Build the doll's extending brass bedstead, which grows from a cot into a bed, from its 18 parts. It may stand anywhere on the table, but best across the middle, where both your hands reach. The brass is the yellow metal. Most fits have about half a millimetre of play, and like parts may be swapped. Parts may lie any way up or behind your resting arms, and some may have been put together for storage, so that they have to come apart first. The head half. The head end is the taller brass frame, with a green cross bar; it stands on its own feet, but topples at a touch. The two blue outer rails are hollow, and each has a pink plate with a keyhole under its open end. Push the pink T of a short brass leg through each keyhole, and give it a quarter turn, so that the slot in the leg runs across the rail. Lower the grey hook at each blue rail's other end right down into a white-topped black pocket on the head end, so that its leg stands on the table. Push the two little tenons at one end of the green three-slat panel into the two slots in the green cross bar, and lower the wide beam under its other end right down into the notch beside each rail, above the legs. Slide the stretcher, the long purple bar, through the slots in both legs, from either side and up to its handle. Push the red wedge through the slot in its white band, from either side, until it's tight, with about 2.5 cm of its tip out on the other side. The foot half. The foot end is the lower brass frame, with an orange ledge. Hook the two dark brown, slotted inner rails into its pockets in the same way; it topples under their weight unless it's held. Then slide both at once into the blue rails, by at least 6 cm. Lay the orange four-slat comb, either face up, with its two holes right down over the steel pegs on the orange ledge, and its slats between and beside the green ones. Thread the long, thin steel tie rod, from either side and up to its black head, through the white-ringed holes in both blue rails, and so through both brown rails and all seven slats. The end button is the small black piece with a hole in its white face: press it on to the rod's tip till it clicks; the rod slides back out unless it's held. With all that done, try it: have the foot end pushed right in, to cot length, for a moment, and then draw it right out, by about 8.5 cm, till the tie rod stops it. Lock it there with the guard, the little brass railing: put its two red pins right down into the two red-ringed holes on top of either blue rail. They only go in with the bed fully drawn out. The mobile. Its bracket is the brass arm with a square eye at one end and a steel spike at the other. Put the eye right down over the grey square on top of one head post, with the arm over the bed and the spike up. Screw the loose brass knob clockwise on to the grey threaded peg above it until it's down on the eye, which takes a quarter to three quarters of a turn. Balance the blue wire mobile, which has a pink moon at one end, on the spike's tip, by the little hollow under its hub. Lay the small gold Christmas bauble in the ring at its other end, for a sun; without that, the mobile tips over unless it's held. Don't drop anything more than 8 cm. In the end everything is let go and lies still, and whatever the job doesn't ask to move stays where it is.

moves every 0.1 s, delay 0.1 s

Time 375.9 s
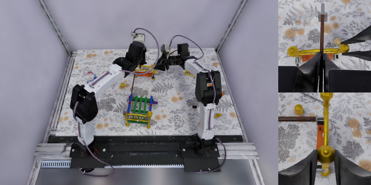C560 R516704417403522512512497599025 L502678408527546584596483478005

L522540442500487504496
L523549451501491505496
L519558474503494506496
L519565495504497506496
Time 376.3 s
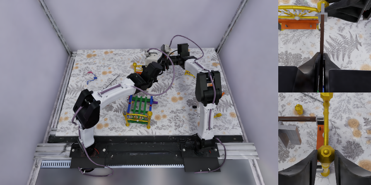C560 R516704417403522512512497599025 L514693388522551583598490481005

L507566518503496506496
L492565529500494508496
L487539524501495505496
L486513519503495502496
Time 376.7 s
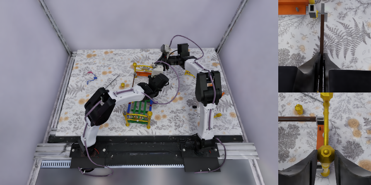C560 R516704417403522512512497599025 L516715392516555582599497483005

L491496511505497500496
L495493505505498500496
L494494504504498501496
L493496504503498501496
